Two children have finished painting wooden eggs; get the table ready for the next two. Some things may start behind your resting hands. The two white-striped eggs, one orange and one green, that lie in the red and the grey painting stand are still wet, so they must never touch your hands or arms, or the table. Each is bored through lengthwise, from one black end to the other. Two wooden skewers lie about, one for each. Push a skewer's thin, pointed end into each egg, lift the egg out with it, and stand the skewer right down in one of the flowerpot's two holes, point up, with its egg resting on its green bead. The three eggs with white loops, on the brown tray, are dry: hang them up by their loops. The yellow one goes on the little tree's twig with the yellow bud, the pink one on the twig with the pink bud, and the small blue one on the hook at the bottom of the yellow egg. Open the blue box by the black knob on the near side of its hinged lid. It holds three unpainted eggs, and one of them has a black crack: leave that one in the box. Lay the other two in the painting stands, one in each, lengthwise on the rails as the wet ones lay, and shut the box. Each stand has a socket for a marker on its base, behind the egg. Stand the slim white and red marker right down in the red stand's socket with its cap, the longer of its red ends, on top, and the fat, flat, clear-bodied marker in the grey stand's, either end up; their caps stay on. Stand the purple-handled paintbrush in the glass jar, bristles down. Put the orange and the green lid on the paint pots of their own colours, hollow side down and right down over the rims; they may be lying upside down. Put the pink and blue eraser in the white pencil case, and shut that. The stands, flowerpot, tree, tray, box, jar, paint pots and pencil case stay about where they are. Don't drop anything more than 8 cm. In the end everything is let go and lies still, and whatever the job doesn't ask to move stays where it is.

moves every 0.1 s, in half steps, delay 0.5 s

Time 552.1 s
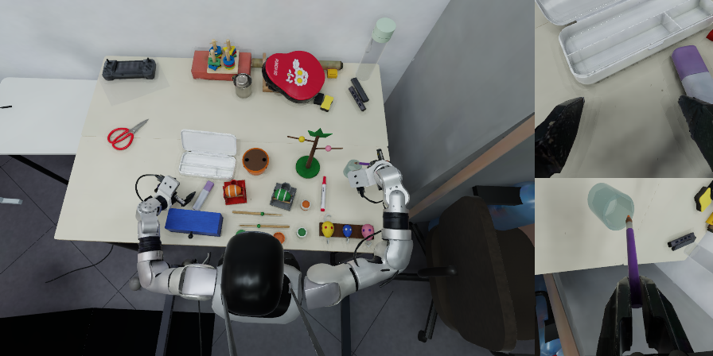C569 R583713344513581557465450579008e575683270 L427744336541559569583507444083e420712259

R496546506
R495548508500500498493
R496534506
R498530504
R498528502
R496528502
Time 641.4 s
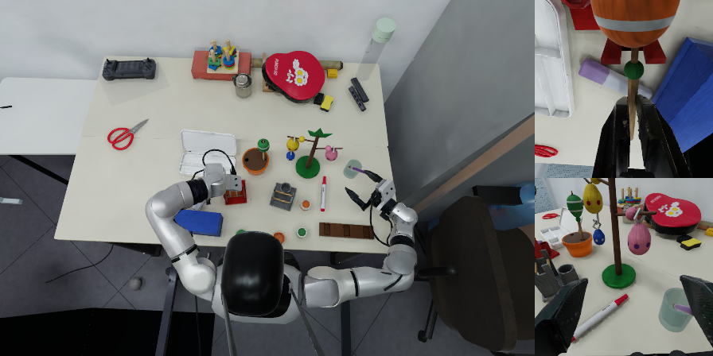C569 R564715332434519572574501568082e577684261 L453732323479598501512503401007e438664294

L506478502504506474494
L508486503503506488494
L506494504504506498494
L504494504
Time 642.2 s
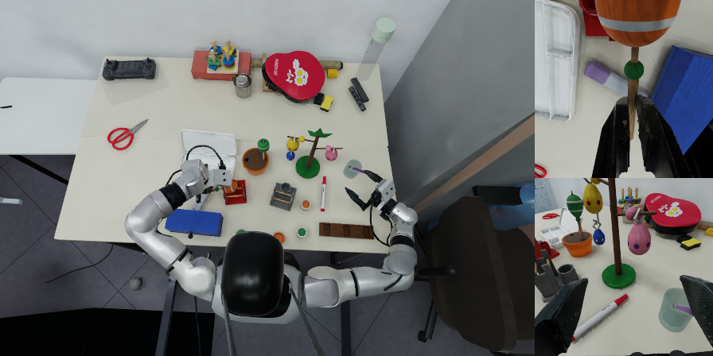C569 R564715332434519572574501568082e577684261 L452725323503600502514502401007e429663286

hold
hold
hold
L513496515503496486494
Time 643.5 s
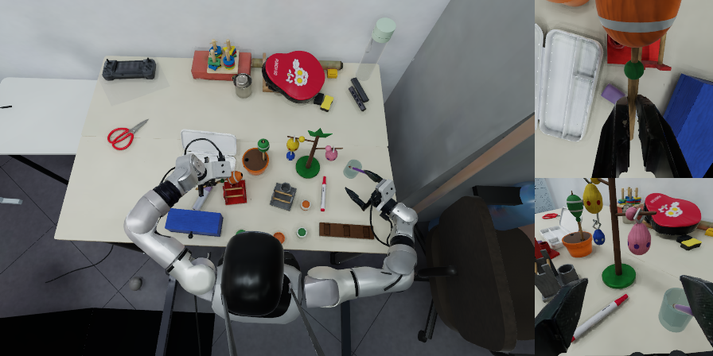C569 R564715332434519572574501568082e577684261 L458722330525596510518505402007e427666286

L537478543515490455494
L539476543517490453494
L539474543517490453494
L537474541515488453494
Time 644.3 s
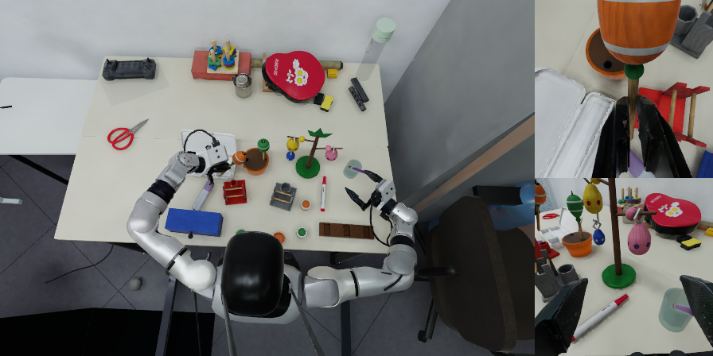C569 R564715332434519572574501568082e577684261 L470719343565571528534507406007e425673287

L527466542517488455494e511548513
L521468537515490461494e511544509
L516468531514490467494
L508478522509494479494
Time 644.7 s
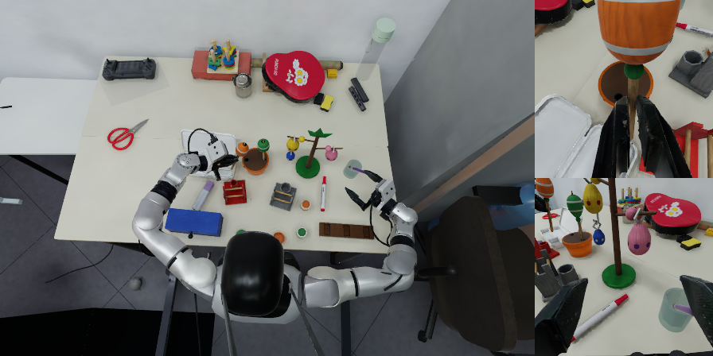C569 R564715332434519572574501568082e577684261 L476716350580547538541504409007e426680290

L501494512503496488494
L496504506502496494494
L496508502
L498508502
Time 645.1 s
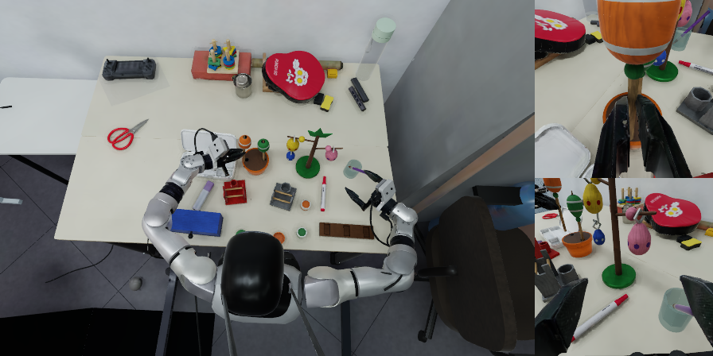C569 R564715332434519572574501568082e577684261 L481714356586526544546501411007e428687292

L498510502
L498504502
L498500502
hold
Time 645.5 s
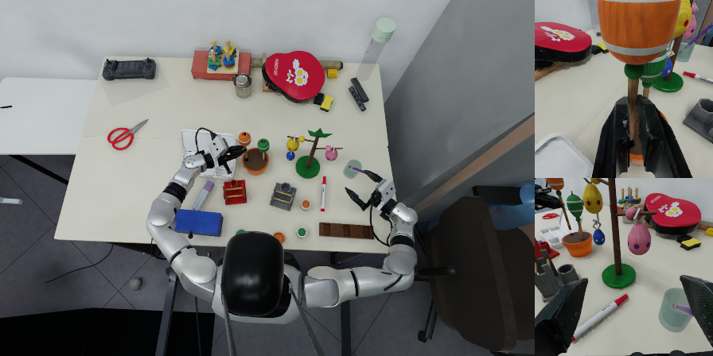C569 R564715332434519572574501568082e577684261 L481714357586522546547500412007e429690292

hold
hold
hold
L500502500
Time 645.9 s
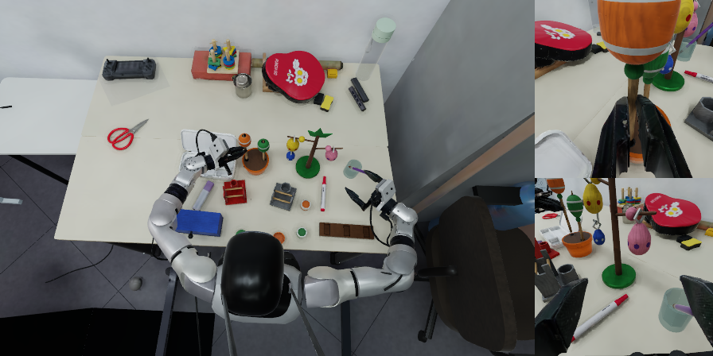C569 R564715332434519572574501568082e577684261 L481716357586522547548500412007e430691293

L500506498
L500510498
L500510500
L500512500
L500516500
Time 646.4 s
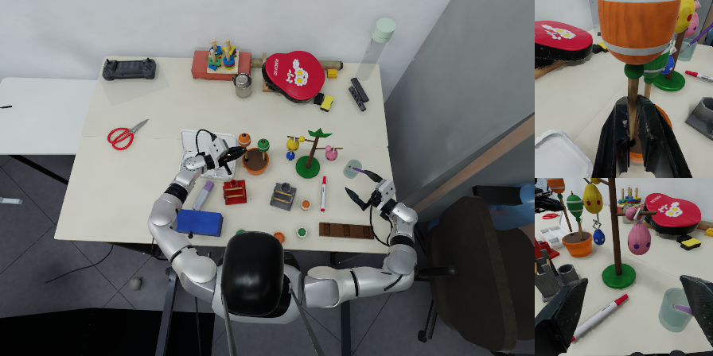C569 R564715332434519572574501568082e577684261 L481716358586521547548500412007e430691293

L498518500
L500520500
L498518498
L500520498
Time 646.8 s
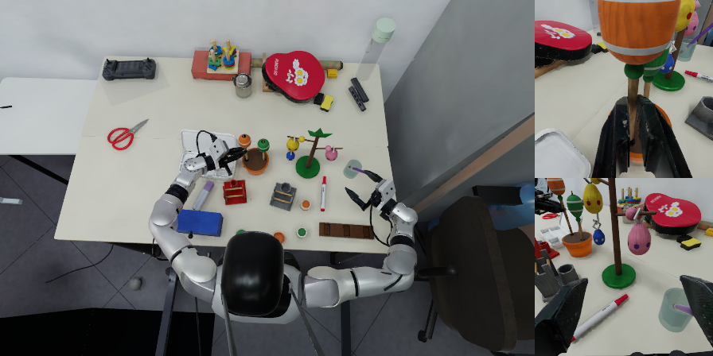C569 R564715332434519572574501568082e577684261 L482717357586521547548500412007e430692293

L500500500500500500494
hold
hold
hold
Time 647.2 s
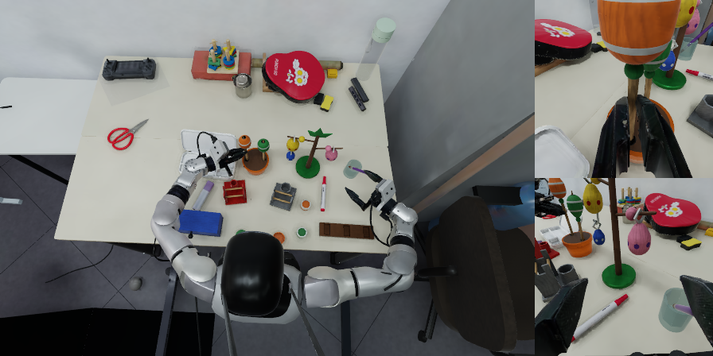C569 R564715332434519572574501568082e577684261 L482719357586519547548500412007e431694293

hold
hold
L500506500
L500510502
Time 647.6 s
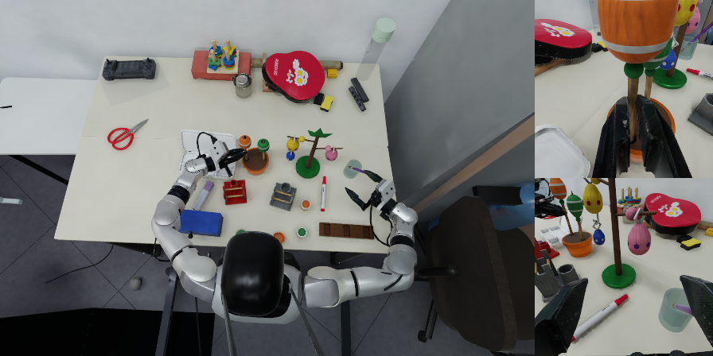C569 R564715332434519572574501568082e577684261 L481720357586519547548500412007e431694293

L500512502
L500518500
L500524500
L500526498
L500526498
L500522498
L500522498
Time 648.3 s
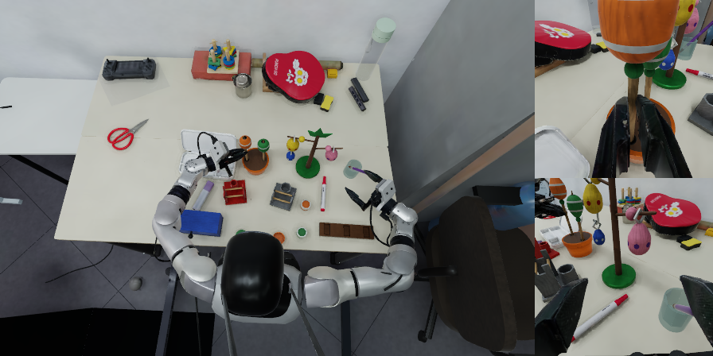C569 R564715332434519572574501568082e577684261 L482720358586519547547501412007e432695293

L500522498
L500522498
L500520498
L498520498
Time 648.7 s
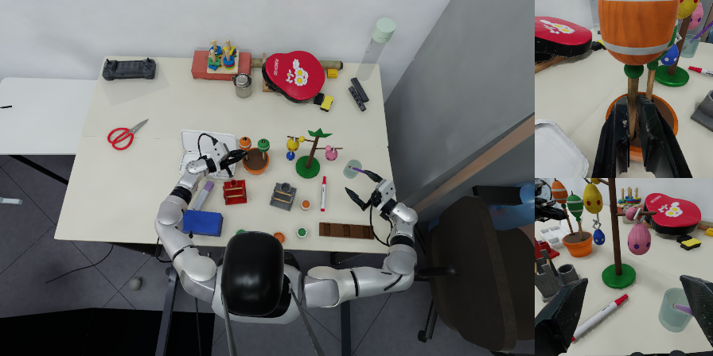C569 R564715332434519572574501568082e577684261 L482723358586519548548500413007e433697293

L500522496
L500520498
L500514496500502502524
L500508496500502502524
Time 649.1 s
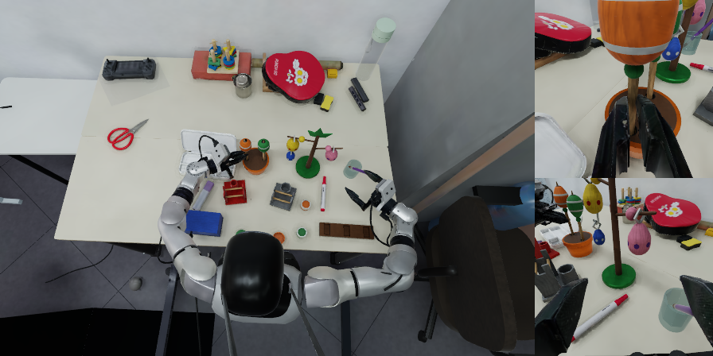C569 R564715332434519572574501568082e577684261 L482726358586519548548500413007e434699294

L500508496500500500518
L500508496
L500508496
L502506498
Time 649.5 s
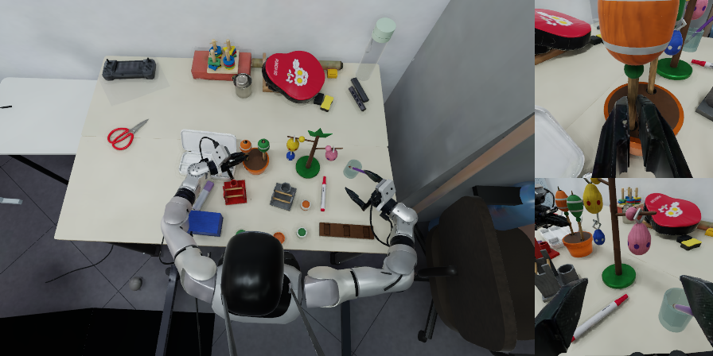C569 R564715332434519572574501568082e577684261 L482728358586519548548500413012e435700294

L502504498
L500504498
hold
hold
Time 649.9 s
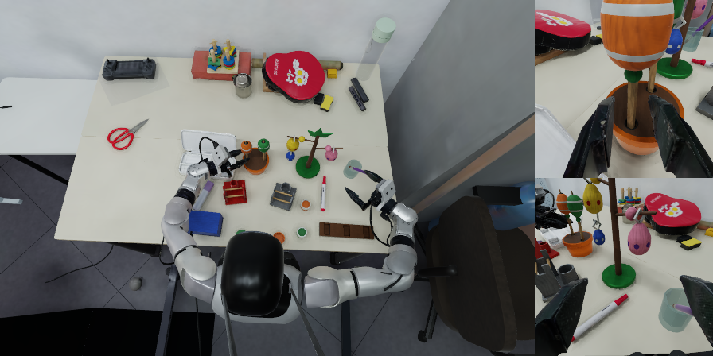C569 R564715332434519572574501568082e577684261 L481728358586518548548501412030e435701294

hold
hold
L481498491
L465494483
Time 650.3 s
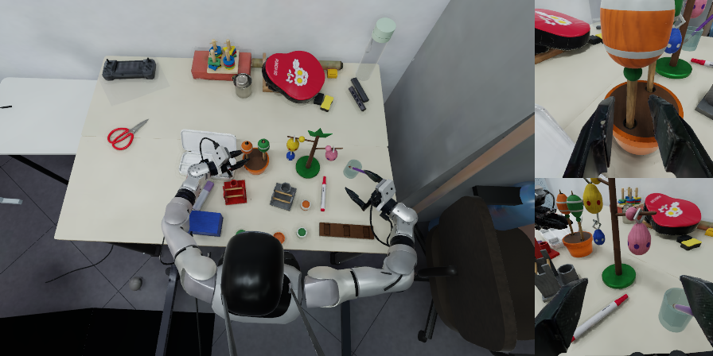C569 R564715332434519572574501568082e577684261 L482728358586518547548500412030e435701293

L458492475
L458486473
L454472469508492493500
L447460466517482489500
L462460473517482489500
L471460466517482489500
